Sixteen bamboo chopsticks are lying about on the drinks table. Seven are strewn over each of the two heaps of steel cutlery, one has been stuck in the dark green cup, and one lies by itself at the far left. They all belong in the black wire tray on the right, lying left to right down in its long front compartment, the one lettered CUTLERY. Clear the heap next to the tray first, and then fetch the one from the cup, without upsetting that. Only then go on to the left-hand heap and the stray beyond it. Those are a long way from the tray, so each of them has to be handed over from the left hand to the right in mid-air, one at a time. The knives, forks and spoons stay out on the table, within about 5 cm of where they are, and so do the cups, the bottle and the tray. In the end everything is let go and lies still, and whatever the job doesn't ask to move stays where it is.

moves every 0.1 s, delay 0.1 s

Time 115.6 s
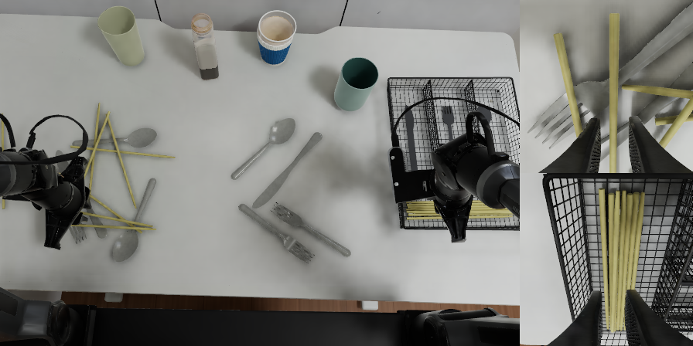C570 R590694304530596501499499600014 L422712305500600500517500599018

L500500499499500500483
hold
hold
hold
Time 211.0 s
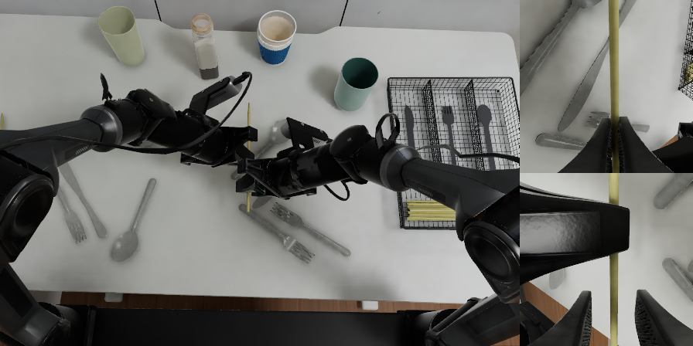C570 R499688310434575504575566499028 L502688323568574502574432500004

hold
hold
R500500500501499501473
R500500500501500501473
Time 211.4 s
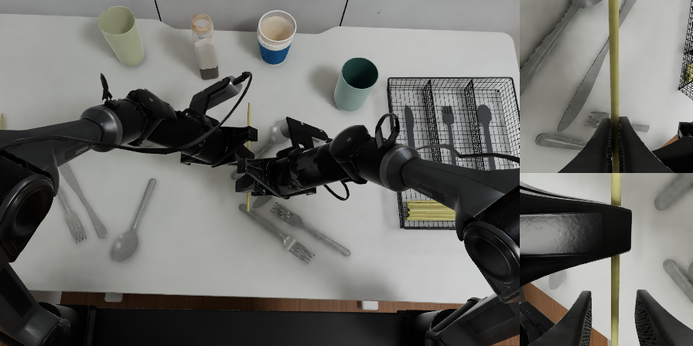C570 R499688310434575504575566500021 L502688323568574502574432500004

R501500500500500501487
hold
hold
hold
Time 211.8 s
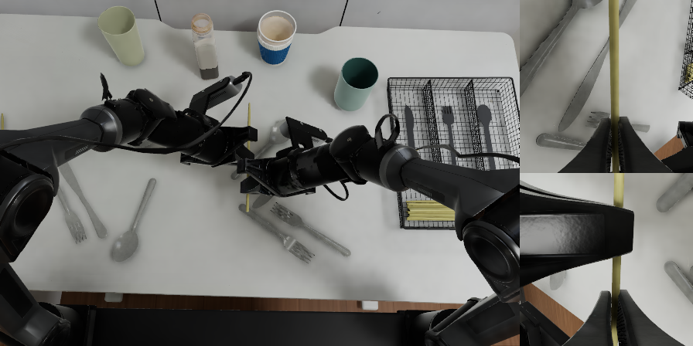C570 R499688310433574504574567501003 L502688323567574502574432500004

L499499500499500499519
L499499500499500499519
R513501498 L489491500500499500513
R526503498499501499498 L478483501
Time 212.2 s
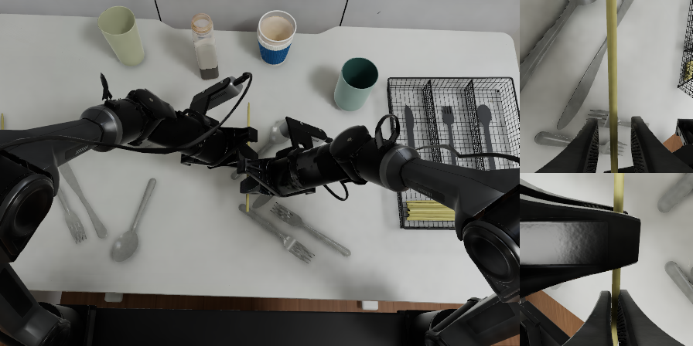C570 R499688310433574504574567501003 L502688322568573501573432500021

R533503498497506497498 L465484502500498502500
R534500498496510496498 L457489501499498504500
R532500498496512495498 L455496500499498505500
R531501499495514494498 L454500500499497507500
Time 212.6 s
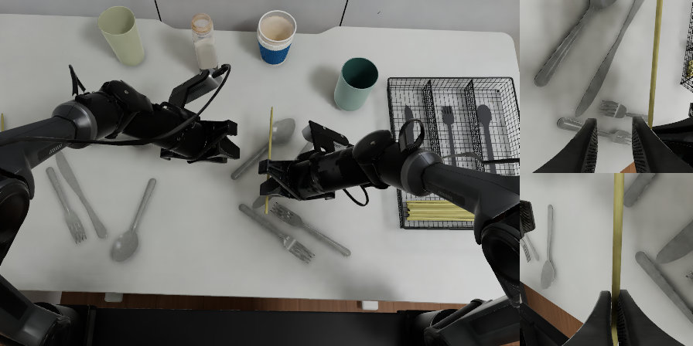C570 R509689309435576506575565493003 L492684324566575502575434500022

R531502500495515493498 L454502500499497508500
R530502501495515493498 L455503500499497509500
R530503501495515493498 L454504500498496509495
R531503502495516493498 L454505499498496509495
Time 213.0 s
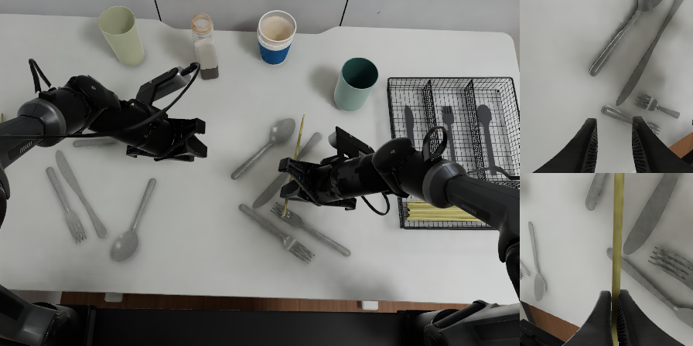C570 R518689308440580510577560477003 L478686325560580502580440502021

R530503502496516493498 L454505499499496509500
R531503502496516493498 L454505499499496509500
R531502501495516492499 L454505500499496509500
R531502501495516493498 L455505500499496509500
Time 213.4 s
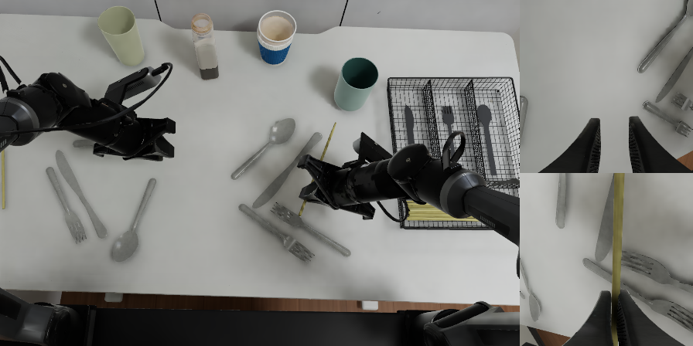C570 R527690307448584513575553461003 L463688326551586503586448505018

R531502501495516493498 L455504500499496509500
R531503501496516493499 L454504500499496509500
R530502501496515493498 L455504501499497509500
R531503501496515492498 L454503502500497509500
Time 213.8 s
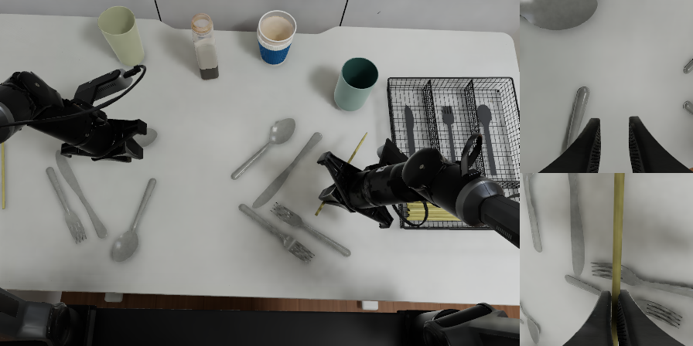C570 R535691306456588515570545445003 L449690326543590503590457508018

R531502501495516492498 L453504503500496510500
R531502501495516493498 L454505502499496510500
R531502500495516493498 L454506502499496509500
R531502498495515493498 L454507502498496509500
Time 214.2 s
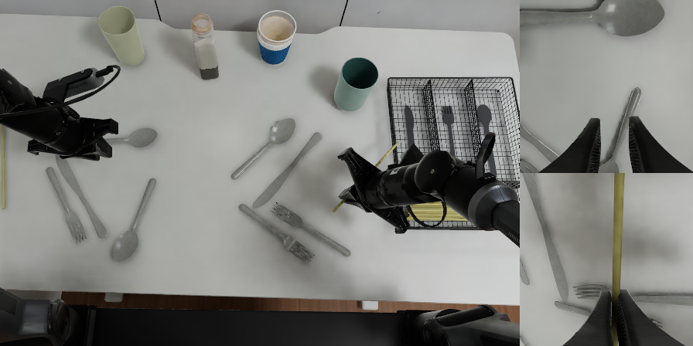C570 R545692307465592516563536431003 L434691328533594505594466510018

R530502498495515493499 L454508501498496509500
R530503498494515493498 L454508501498496509500
R530503498494516493498 L453507501499496509500
R530502498495515494498 L454507502499496510500
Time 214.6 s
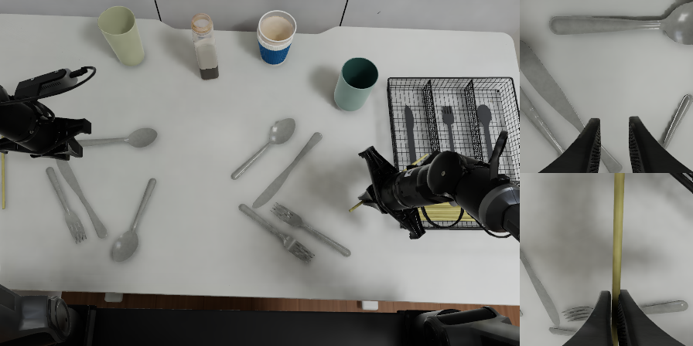C570 R554693305474595514553527419003 L420693328524597504596475513018

R530501500495516493498 L453507503499496510500
R530500500495515493498 L452507503500496510500
R530500501496516493498 L452507504500495510500
R530499503496516493498 L452507504500495510500
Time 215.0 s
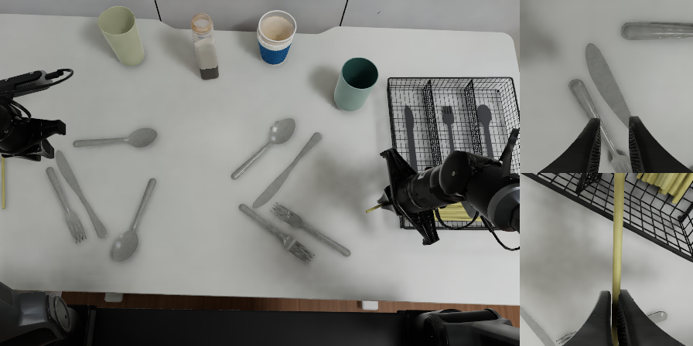C570 R562694304482598510540517410003 L406696329515599502598484515018

R531499503496516493498 L451507505501496511500
R530500503496515493498 L451507504501496511500
R531501501495515493498 L451507504501496509500
R530502501494515493498 L453507504501496507500
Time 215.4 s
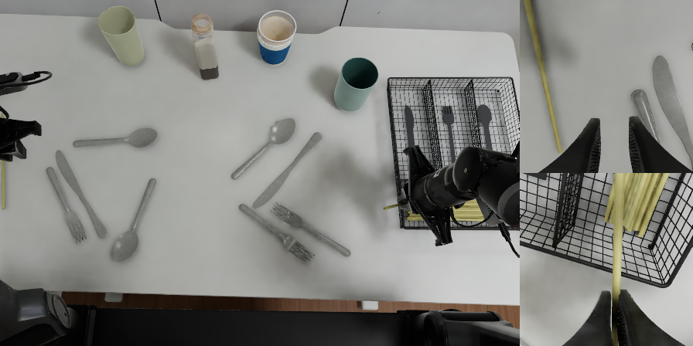C570 R571694303490599508525510404003 L391698330506600501598494518018

R528502501495514493498 L458506504501497506500
R521501501496511494498 L468504503502498505500
R521501501497509495498 L480502503502499504500
R521501502498507496498 L488501502502499503500
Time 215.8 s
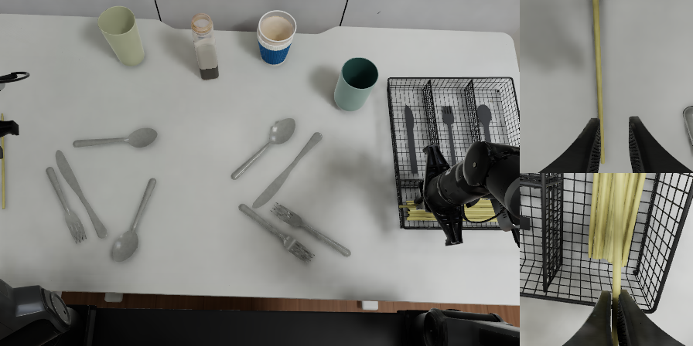C570 R578694303496600503512503401003 L380700330501600501598498521018

R520501502498506496498 L492500503
R518501502498505497498 L493500503
R516501501498505497498 L493500502
R515501501499504497498 L494500502
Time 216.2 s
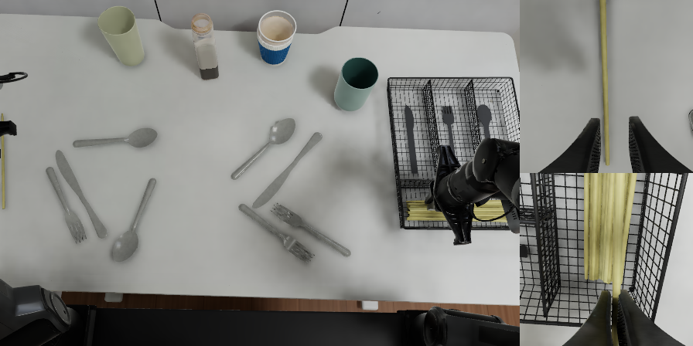C570 R583695302498600500506500400003 L380700331501600502598499521018

R514501501499504497498 L495500502
R513500502499504497498 L497500501
R513500502499504497498
R510500502499503497498
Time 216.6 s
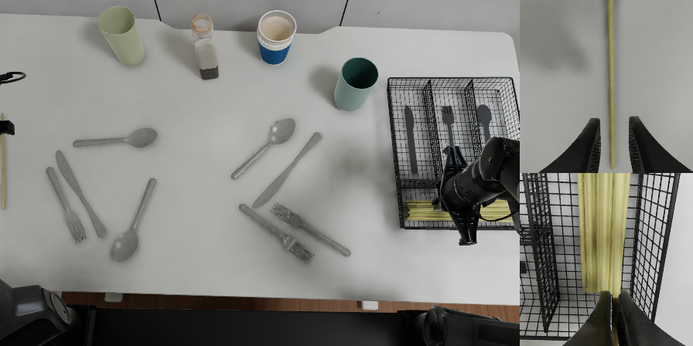C570 R586695302499600499503499400003 L378700331499600503598500521018

R507500502500502498498
R506500502
R505500502
R504500502
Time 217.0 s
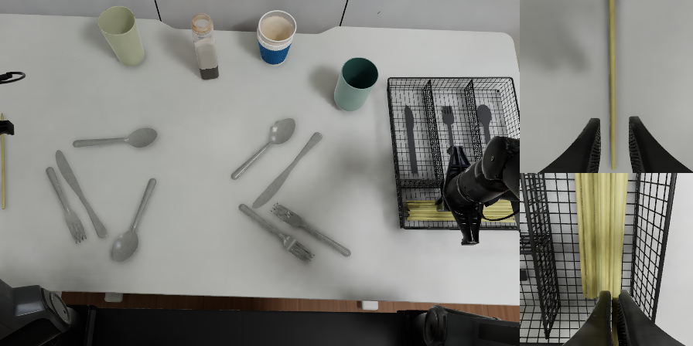C570 R587695302500600498501498400003 L378700331499600503598500521018

R504500502
R504500502
R503500503
R502500502
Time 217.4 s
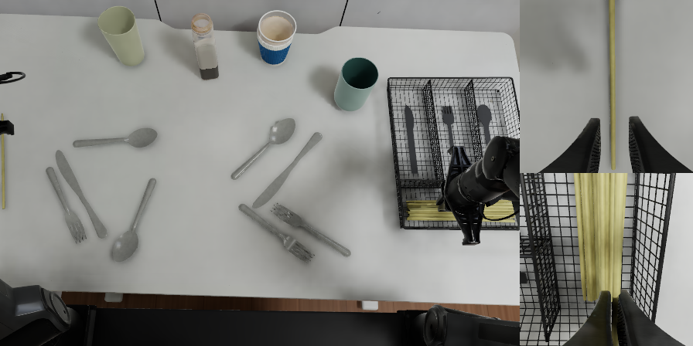C570 R588695302501600498501498400003 L378700331499600503598500521018

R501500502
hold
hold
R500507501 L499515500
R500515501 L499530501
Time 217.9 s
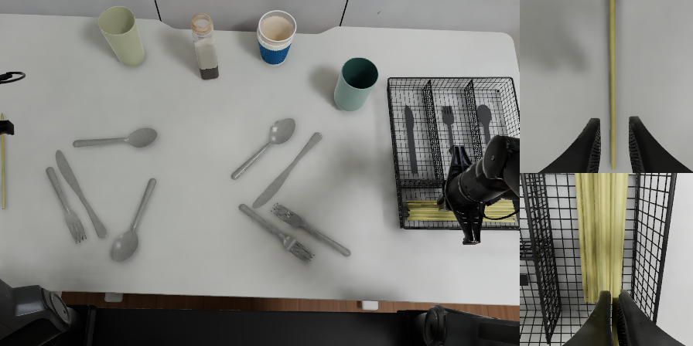C570 R588695302501600498501498400003 L378700331499600503598500521018

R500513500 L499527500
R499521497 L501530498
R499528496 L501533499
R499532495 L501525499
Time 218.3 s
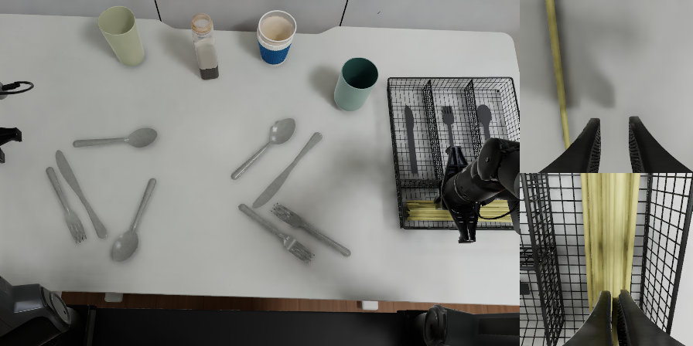C570 R589701303501600499501499400003 L377710332498600503598501522018

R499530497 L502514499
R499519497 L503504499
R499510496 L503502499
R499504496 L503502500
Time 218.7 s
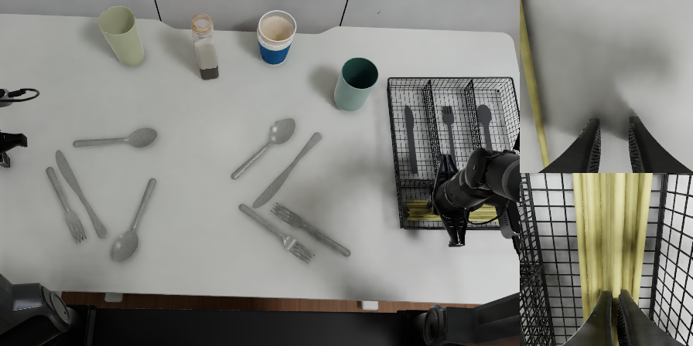C570 R589709304501600500501500400003 L377714331498600503598501522018

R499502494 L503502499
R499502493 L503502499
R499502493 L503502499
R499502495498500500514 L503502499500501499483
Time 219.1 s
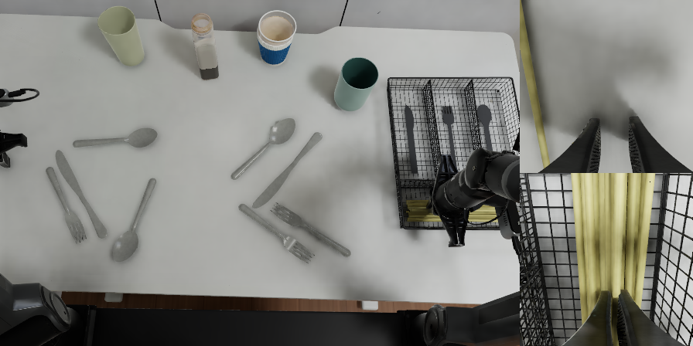C570 R589709303501600499500499400003 L377714331498600503598501522018

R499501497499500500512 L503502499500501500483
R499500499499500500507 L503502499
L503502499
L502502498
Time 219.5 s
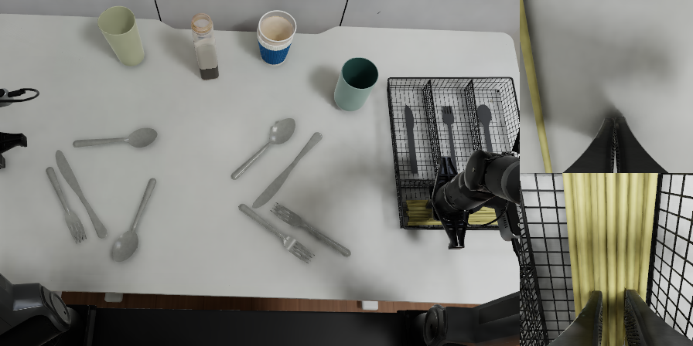C570 R589709303501600499500499400014 L377714332498600503598501522000

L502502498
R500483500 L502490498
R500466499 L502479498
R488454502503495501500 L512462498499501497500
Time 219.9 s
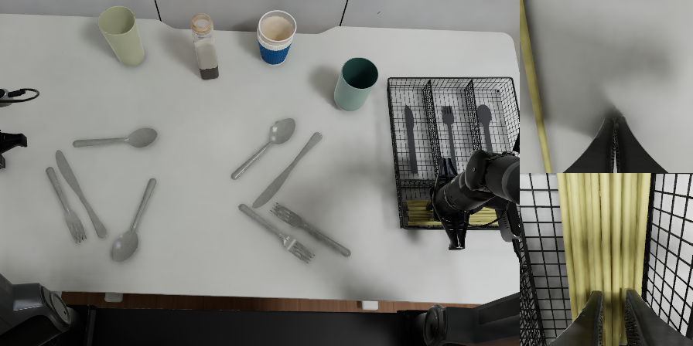C570 R589707302501600497500497400014 L377713332498600504598501522000

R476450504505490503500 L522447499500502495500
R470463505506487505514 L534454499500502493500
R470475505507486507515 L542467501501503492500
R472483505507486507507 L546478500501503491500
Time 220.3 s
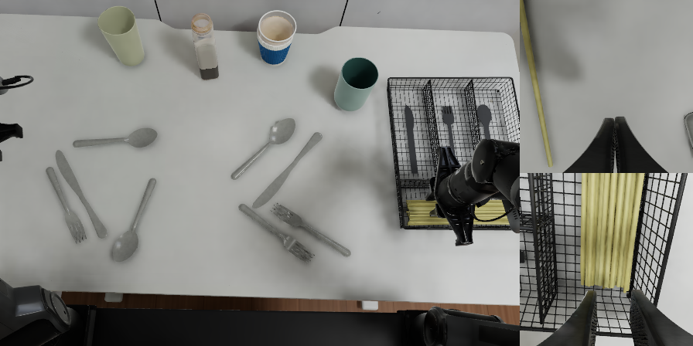C570 R583695302499600500510500400024 L383701331502600503598497521000

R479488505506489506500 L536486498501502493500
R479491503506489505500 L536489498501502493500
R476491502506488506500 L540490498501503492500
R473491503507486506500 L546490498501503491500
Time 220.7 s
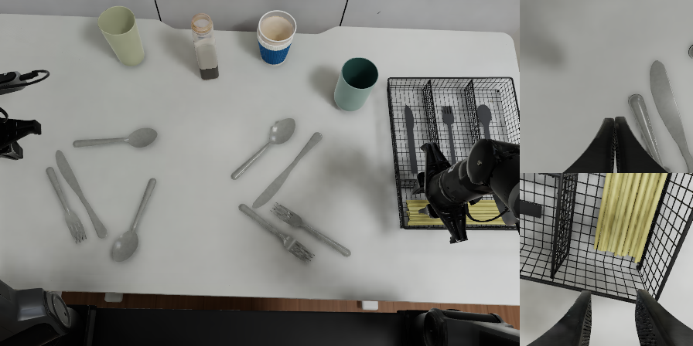C570 R576692303493600505523507403028 L395698330510599504598490519000

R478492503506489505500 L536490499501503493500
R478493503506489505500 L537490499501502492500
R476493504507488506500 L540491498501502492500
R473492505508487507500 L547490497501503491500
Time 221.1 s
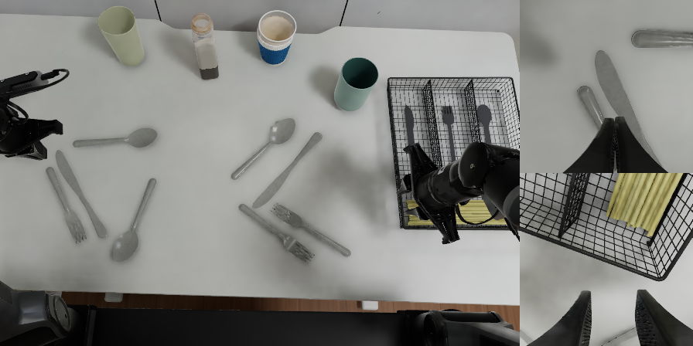C570 R569691303487599507535511407028 L407697330517598505597482517000

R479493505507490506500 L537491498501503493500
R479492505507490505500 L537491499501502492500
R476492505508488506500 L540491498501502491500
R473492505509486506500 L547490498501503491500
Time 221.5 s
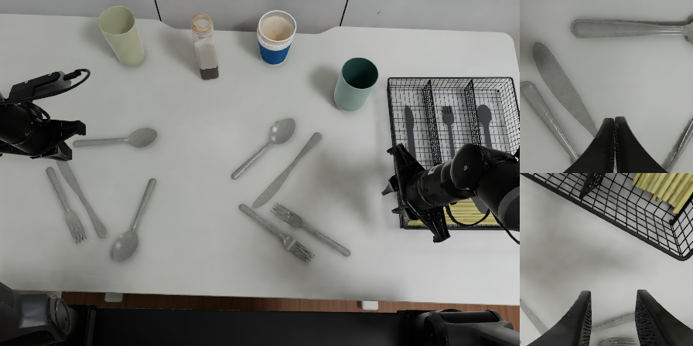C570 R563690304480598510545518413028 L419696329525597504596475515000

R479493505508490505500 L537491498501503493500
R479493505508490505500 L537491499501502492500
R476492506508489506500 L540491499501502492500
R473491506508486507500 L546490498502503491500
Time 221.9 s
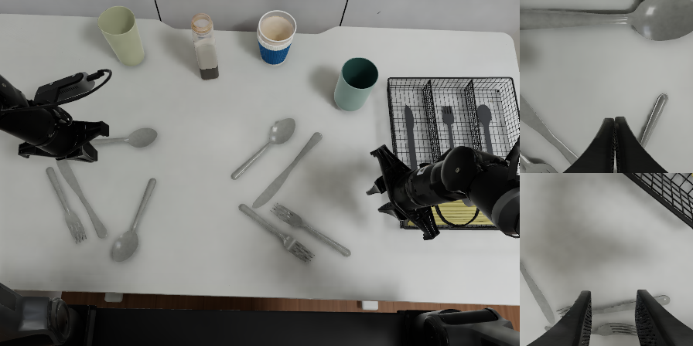C570 R556689304474596512555525421028 L431695327532595504594468512000

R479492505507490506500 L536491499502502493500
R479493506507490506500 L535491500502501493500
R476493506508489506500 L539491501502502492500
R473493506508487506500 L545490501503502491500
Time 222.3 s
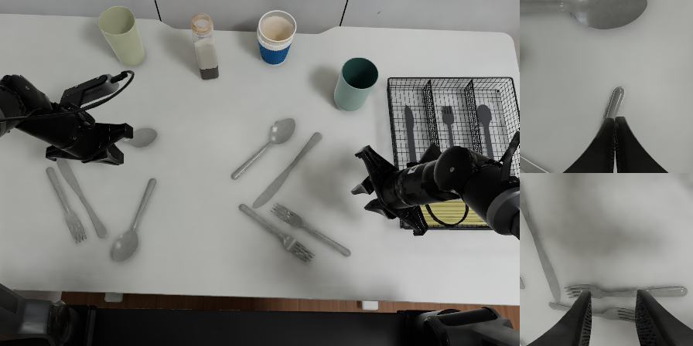C570 R549687305467593514563533430028 L444694326540592502591460510000

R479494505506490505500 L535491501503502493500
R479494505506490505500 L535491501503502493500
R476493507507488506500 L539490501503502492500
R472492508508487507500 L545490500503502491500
